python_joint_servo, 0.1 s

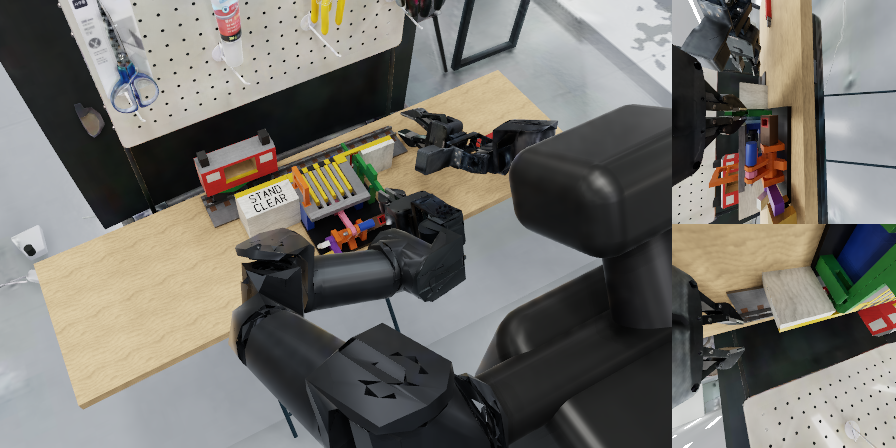R joints -41 -33 70 -59 9 2 -17, 651 -207 153, 92 29 -26, 33 -26 91, 37. L joints -58 13 -108 -90 -93 18 -78, 477 -54 187, 86 0 -51, 0 100 0, 8. Camera -75 335 1080, 50 -26 -83, -45 -89 0
right.servo_j([-0.712, -0.575, 1.214, -1.024, 0.149, 0.036, -0.289])
right.gripper.move(0.037)
left.servo_j([-1.014, 0.232, -1.877, -1.577, -1.618, 0.313, -1.368])
left.gripper.move(0.008)

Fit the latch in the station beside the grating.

left.servo_j([-1.001, 0.228, -1.882, -1.561, -1.633, 0.327, -1.360])
left.gripper.move(0.000)
